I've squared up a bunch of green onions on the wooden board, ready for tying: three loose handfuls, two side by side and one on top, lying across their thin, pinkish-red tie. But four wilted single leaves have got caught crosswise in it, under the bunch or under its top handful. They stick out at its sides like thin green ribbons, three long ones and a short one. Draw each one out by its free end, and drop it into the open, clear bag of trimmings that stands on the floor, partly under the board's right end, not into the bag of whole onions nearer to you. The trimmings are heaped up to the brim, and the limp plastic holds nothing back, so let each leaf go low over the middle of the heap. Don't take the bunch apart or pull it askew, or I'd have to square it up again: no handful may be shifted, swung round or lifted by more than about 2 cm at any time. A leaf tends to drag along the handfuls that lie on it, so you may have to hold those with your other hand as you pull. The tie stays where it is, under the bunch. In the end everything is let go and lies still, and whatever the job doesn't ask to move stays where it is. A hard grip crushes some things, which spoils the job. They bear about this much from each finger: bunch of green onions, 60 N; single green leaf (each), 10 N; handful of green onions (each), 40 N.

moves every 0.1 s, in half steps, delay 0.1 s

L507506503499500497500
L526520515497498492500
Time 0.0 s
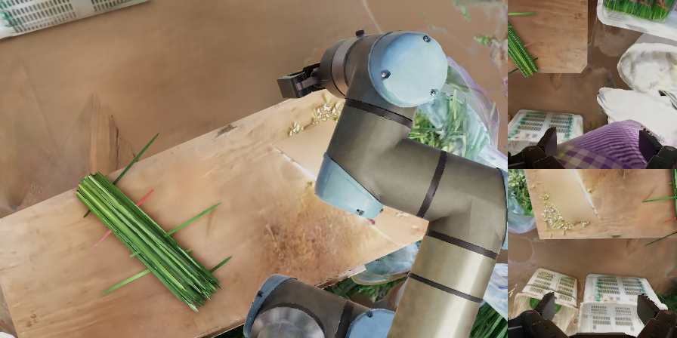C572 R523737366480587544408499460088 L381740305479589542409498458087

L555542529493496486500
L586566539488494479500
L610582539482492472500
L631596536477488469500
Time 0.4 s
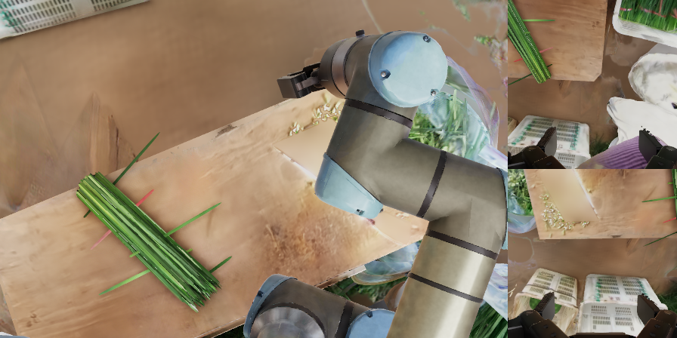C572 R523737366480587544408499460088 L391748310487592537411505456087

L645602525473484469500
L654606511468482474500
L653602495466482477500
L645598480466482484500
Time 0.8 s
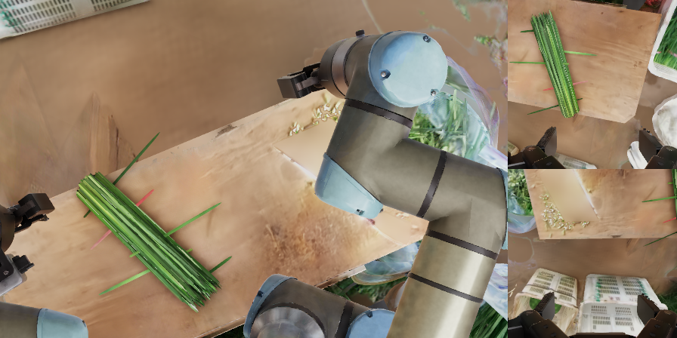C572 R523737366480587544408499460088 L417766314502598520417513446087

L633590468465480490500
L616578462467482495500
L594564461472484498500
L567548466480488499500
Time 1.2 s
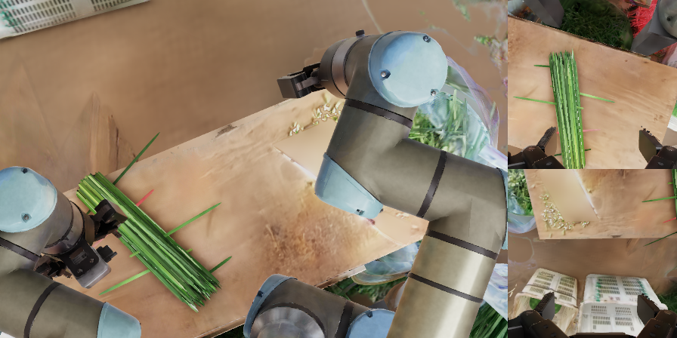C572 R523737366480587544408499460088 L440781309507600500425505434087

L541530475487492500500
L519514489493496501500
L506504496
hold
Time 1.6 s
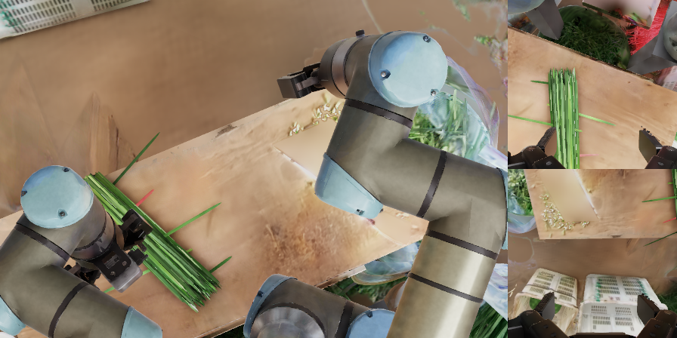C572 R523737366480587544408499460088 L447786305507599493428500431087

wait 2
L501500503
L500500509494502499500
L501502521486504498500
L499506535476504495500
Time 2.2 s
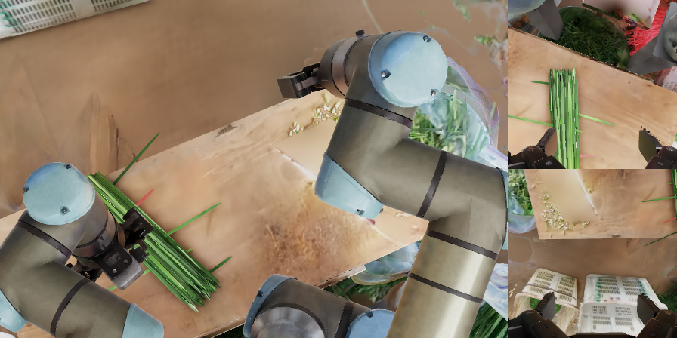C572 R523737366480587544408499460088 L448786306507599490428498431087

L499512548470504492500
L495518562466504488500
L489528574461504484500
L481540586460502477500
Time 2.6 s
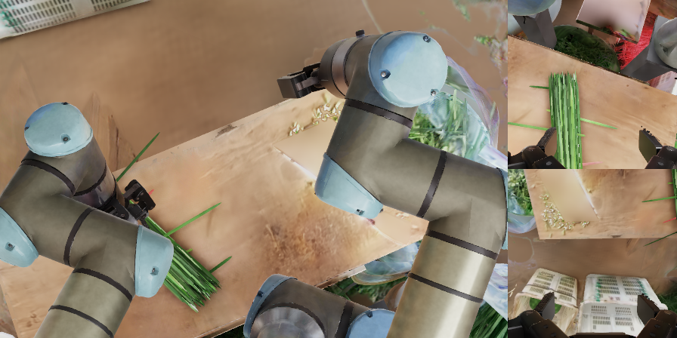C572 R523737366480587544408499460088 L447788315512595472425490434087

L471554593460498472500
L462566597463494467500
L452578597464492463500
L442588594470488461500
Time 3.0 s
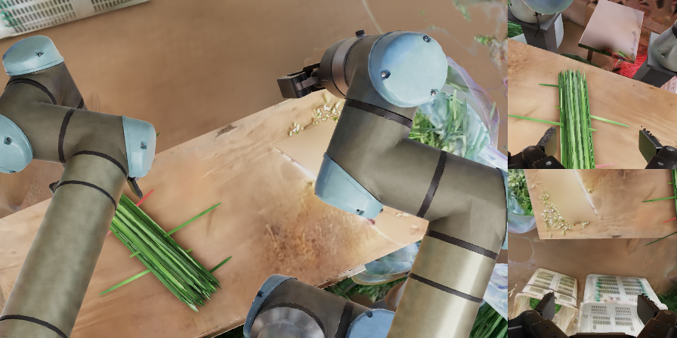C572 R523737366480587544408499460088 L442798331528582450424487436087

L434594586474486461500
L433596576480484464500
L435590562482486467500
L444580548487486472500
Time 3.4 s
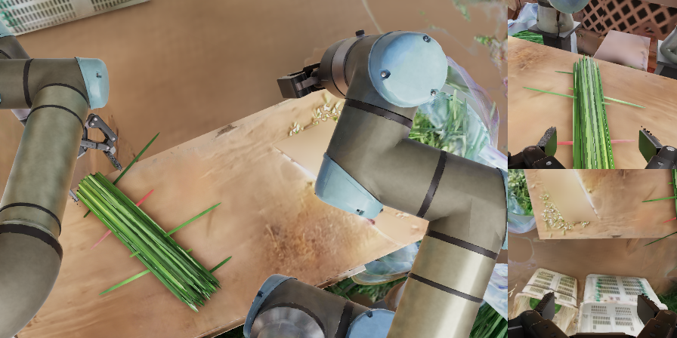C572 R523737366480587544408499460088 L431814347550564442427495431087

L456562532491488478500
L471540519495492487500
L486518507498496495500
L495506502
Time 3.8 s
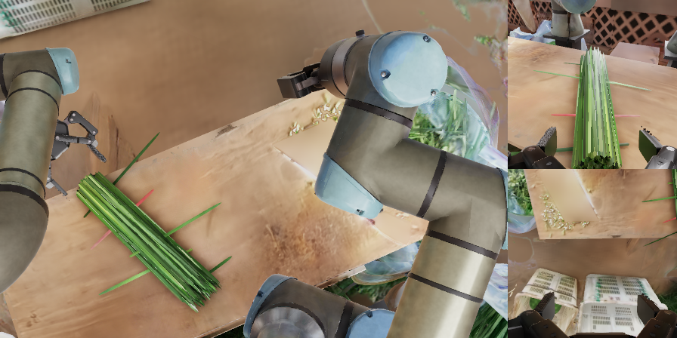C572 R523737366480587544408499460088 L424824352561554442431500427087

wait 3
R500502500
R497506501497502501500
R492514503496506505500
R485524504492510507500
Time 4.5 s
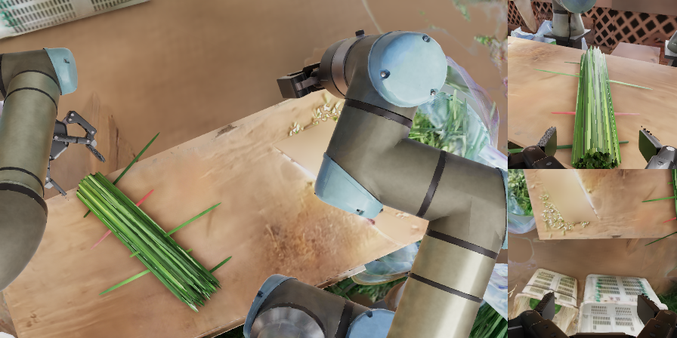C572 R522737366480588544408498461088 L423825352562554443432500427087

R481534507491514509500
R477540507487516509500
R473548505486518511500
R465554503483520512500
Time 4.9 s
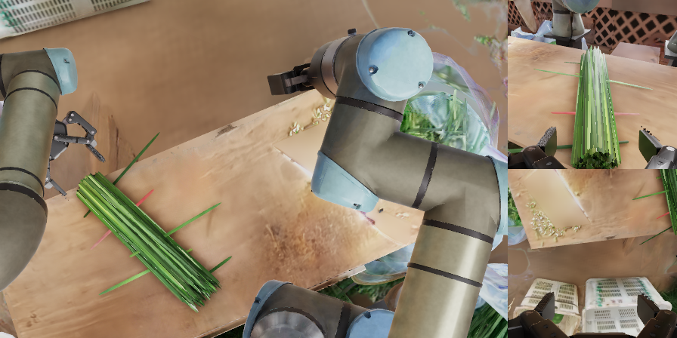C572 R519743367478589540405491470088 L423825352562554443432500427087

R462562502481524511500
R455566501479526512500
R454572498477528511500
R450576494477530511500
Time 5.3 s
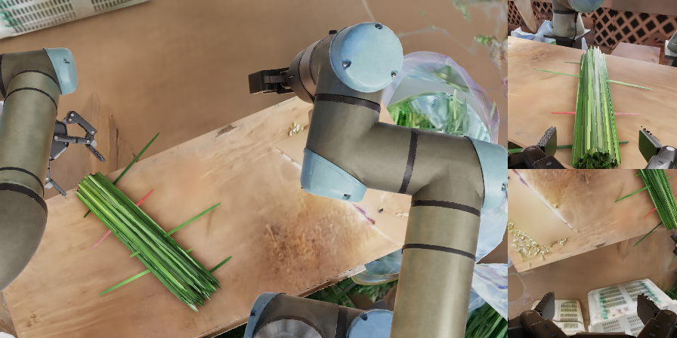C572 R512754368477592532403481486088 L423825352562554443432500427087

R446580488476532508500
R444584482477534507500
R441586479476536504500
R441588474476536504500
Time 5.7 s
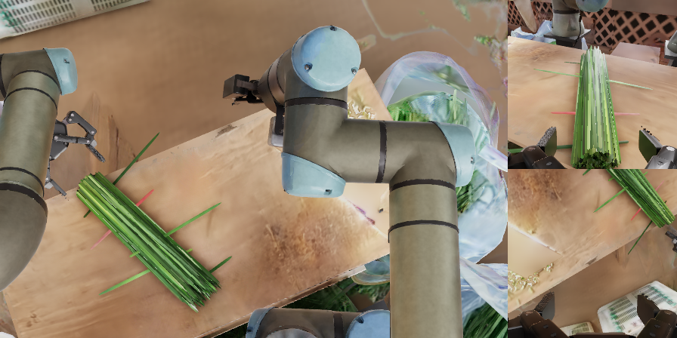C572 R502768365478595523404475509088 L423825352562554443432500427087

R440588467477536502500
R441590461478536500500
R444588455479538499500
R445588452479538497500
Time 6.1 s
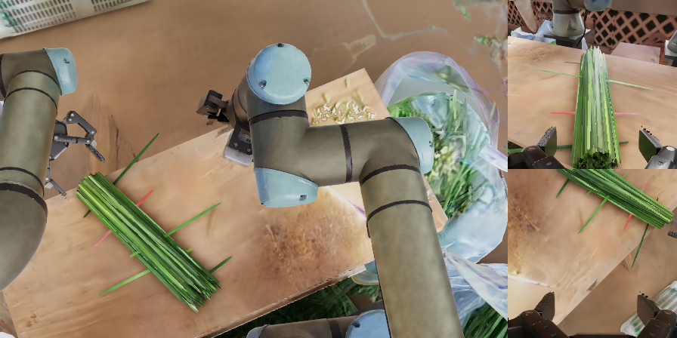C572 R492784359481597514409477534088 L423825352562554443432500427087

R450584447482538496500
R453584445484536492500
R459580443486534493500
R462576440488532492500
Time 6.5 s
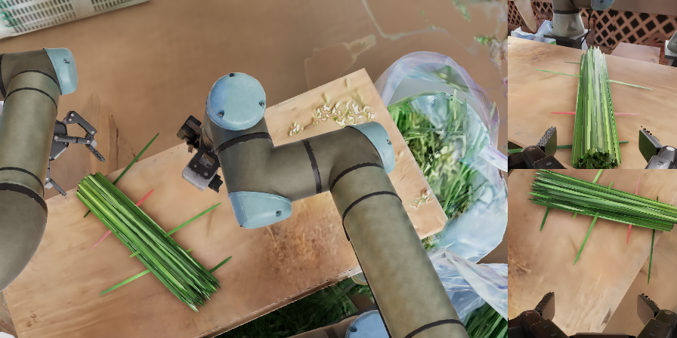C572 R484797351486599508418484554088 L423825352562554443432500427087

R467570440490532493500
R473566441491530491500
R478560445492528489500
R481556447494526490500
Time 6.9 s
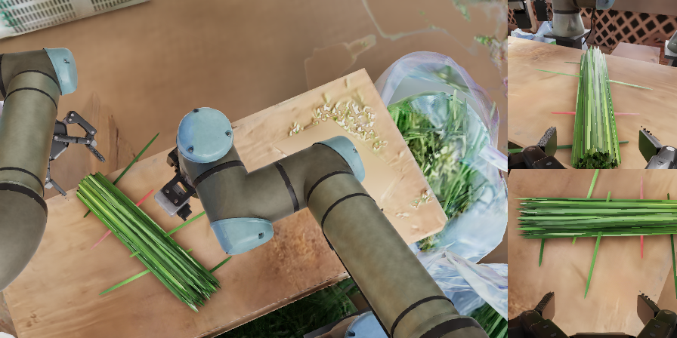C572 R477811340492600503431493572088 L423825352562554443432500427087

R485548453495524491500
R489542457496520494500
R493534463498516495500
R495528469498514495500
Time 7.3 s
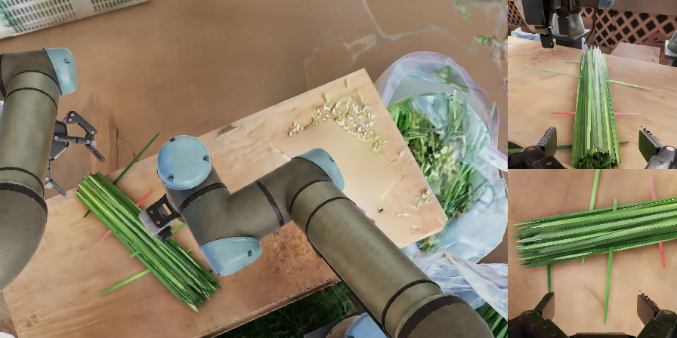C572 R474820331498600501442498581088 L423825352562554443432500427087

R498520477500510496500
R498514486499506497500
R499506493
hold
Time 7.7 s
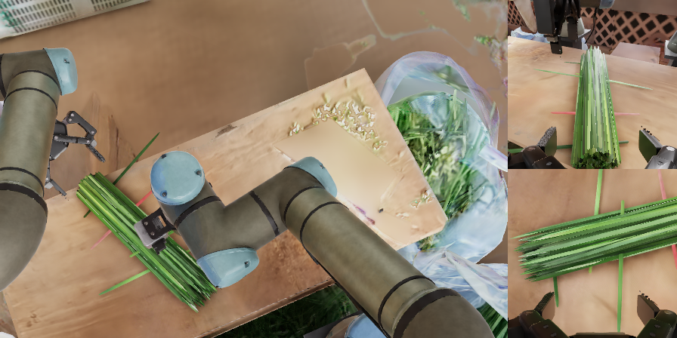C572 R474823328500600500447500585088 L423825352562554443432500427087

hold
hold
hold
R496506505500500500460 L503510499500500500460
R493512510500500500460 L506520496500500500460
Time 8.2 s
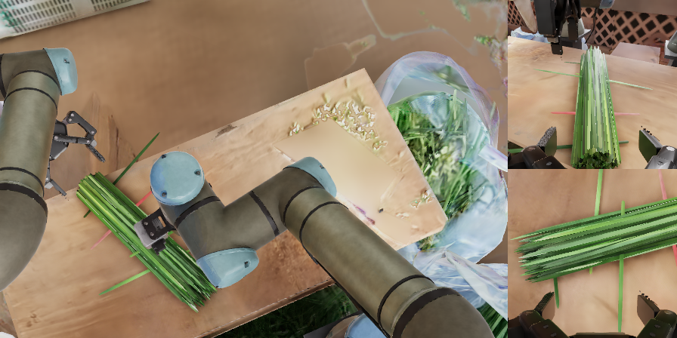C572 R474823327500600500447500585087 L423825352562554443432500427087

R492512512500500500460 L506522496500500500461
R490510511500500500460 L506520496500500500476
R490510511500500500462 L506518496500500500491
R489512513500500500472 L506520496
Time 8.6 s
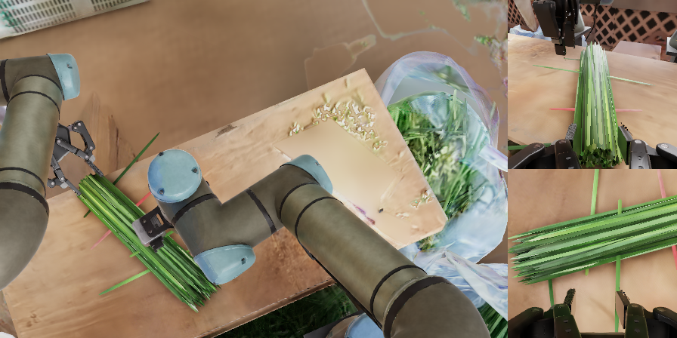C572 R473825329500600500447500585046 L424828352562554443432500427047

R493506510500500500486 L505512498
R493506510 L504506500
R493506510
R491510509
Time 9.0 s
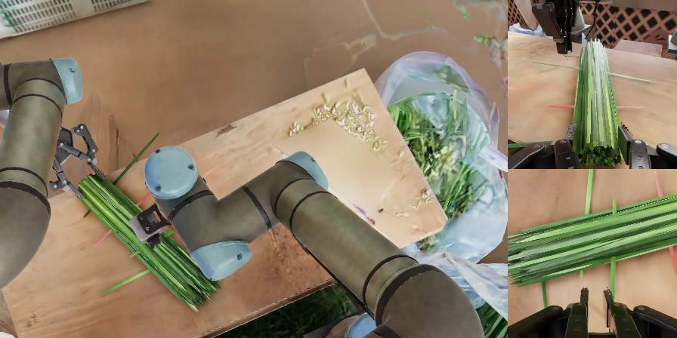C572 R471827330500600500447501585018 L425831351562554443432500427048

R491508509
R494508508 L500500500500500500471
R494506508 L500500500500500500471
R494506508 L500500500500500500472
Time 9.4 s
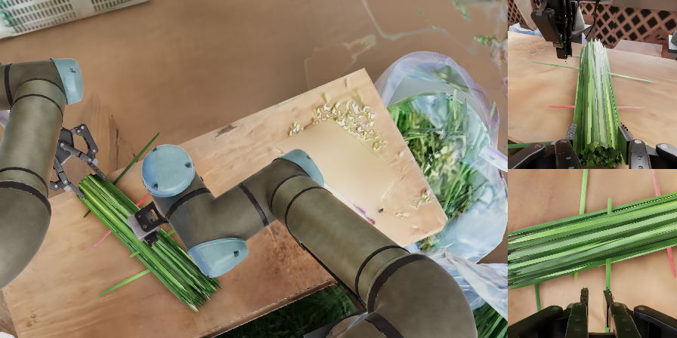C572 R470829332500600499447501585018 L425831351562554443432500427040

R494504508 L500500500500500500487
R495504506 L500500500500500500495
R495504506 L500500500500500500495
R496504505 L500500500500500500495
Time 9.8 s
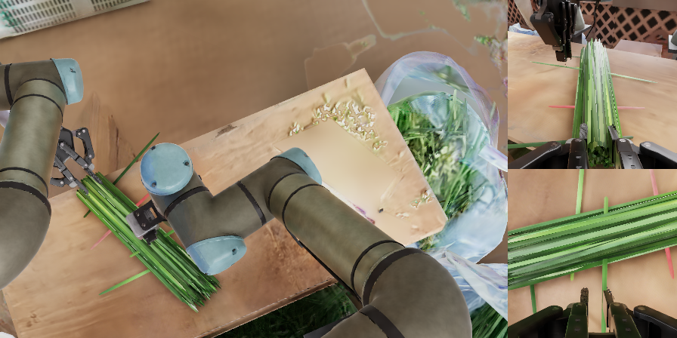C572 R469830332500600499447501585018 L425831351562554443432500427023

R497502505
R497502505
R496502505
R495504506
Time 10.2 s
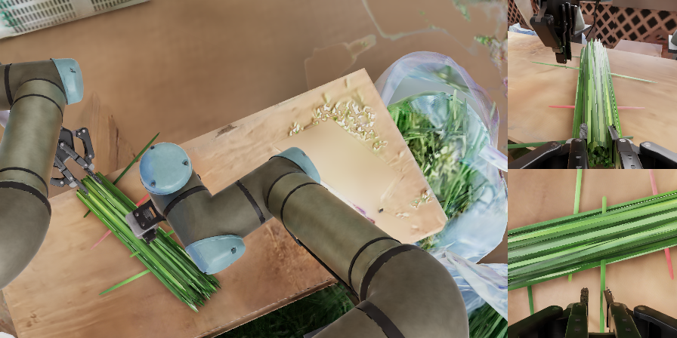C572 R469830333500600499447501585018 L425831351562554443432500427023

R496502505
R497504507
R497502505 L500498500
R497504507
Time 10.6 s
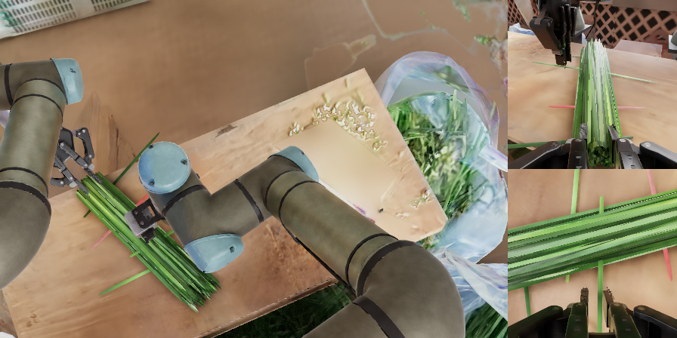C572 R468831334500600499447501585018 L425831351562554443432500427023

R496502505
R495504506
R497502505
R498500504
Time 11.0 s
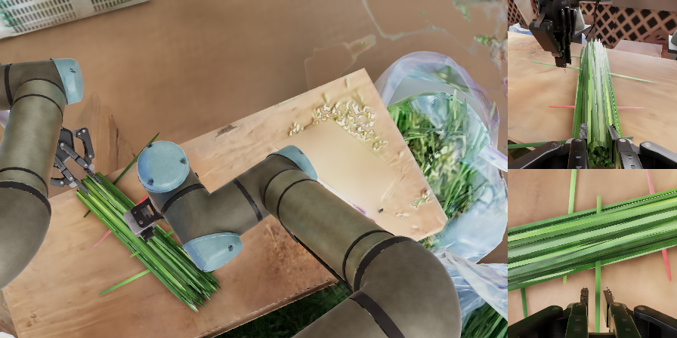C572 R468832334500600499447501585018 L425831351562554443432500427023

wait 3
R499506502
R499514502
R499516502
R501512498
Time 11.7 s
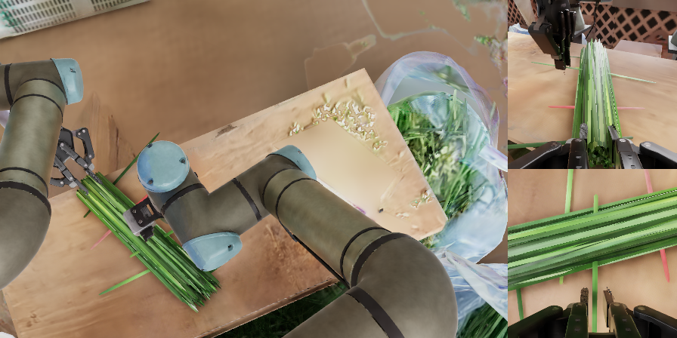C572 R468833335500600500447500585018 L425831351562554443432500427023

R501504498500500500487
R502504496500500500487
R502502496500500500488
hold
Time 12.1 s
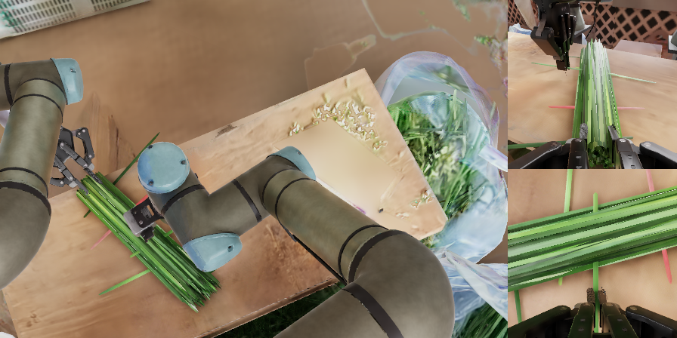C572 R468834335500600500447500585006 L425831351562554443432500427023

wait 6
R503500504
R506500505
R517500510
R524500514
R531500519
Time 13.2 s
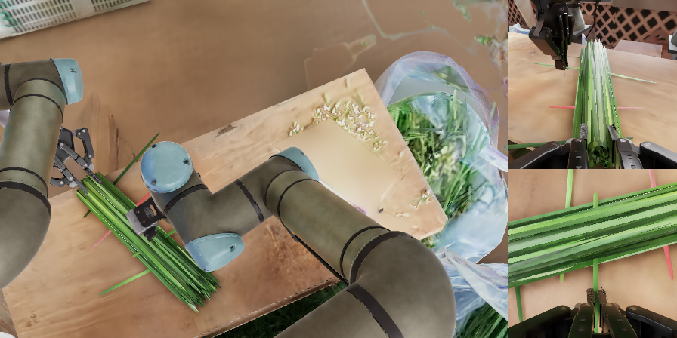C572 R469834335500600500447500585005 L425831351562554443432500427023

R528500520
R528500520
R525500517
R527500517
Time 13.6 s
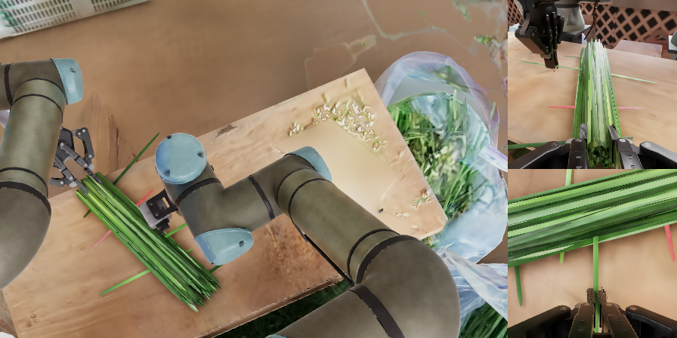C572 R474834339500600500447500585005 L425831351562554443432500427023

R526500519
R528500520
R528500520
R529500518
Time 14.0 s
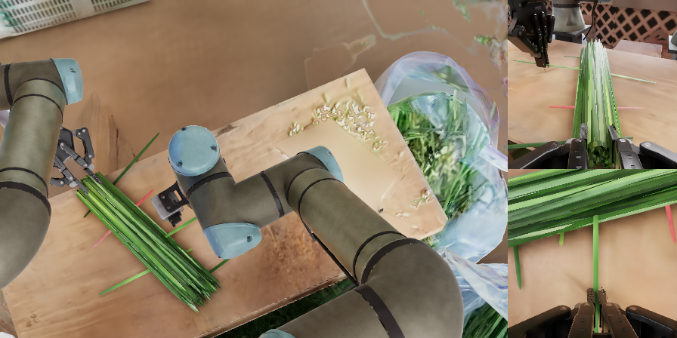C572 R479834342500600500447500585005 L425831351562554443432500427023

R524500518
R524496516
R524494516
R521484512
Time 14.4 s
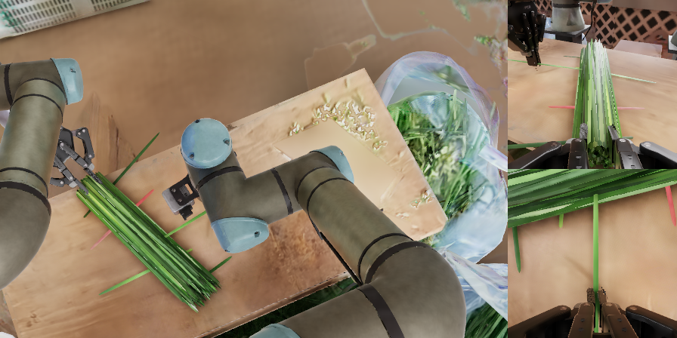C572 R483834344500600500447500585005 L425831351562554443432500427023

R517476510
R511468510
R510472511
R505472507
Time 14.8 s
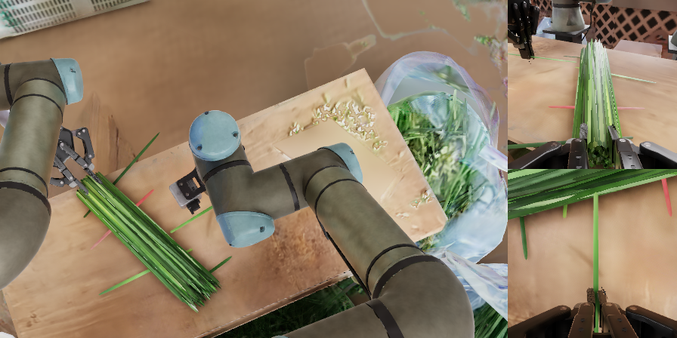C572 R486830346500600500447500585005 L425831351562554443432500427023

R504470506
R502464505
R502466505
R502470505
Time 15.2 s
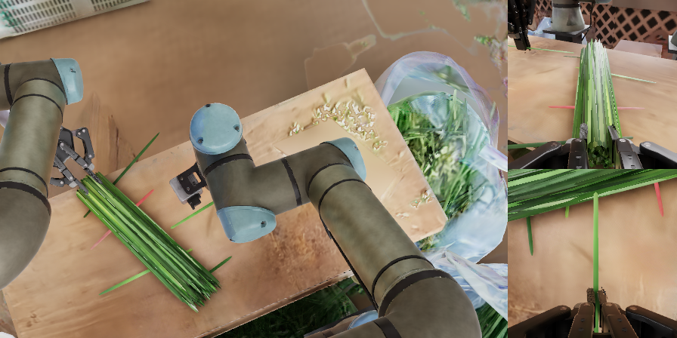C572 R487825346500600500447500585005 L425831351562554443432500427023

R502482505
R502492505
R501498503
hold
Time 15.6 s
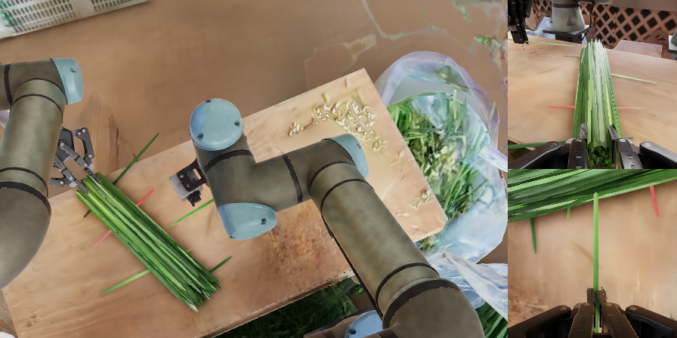C572 R487822346500600500447500585005 L425831351562554443432500427023

hold
R506498512
R522496542
R552494582
R587492624
R626492649
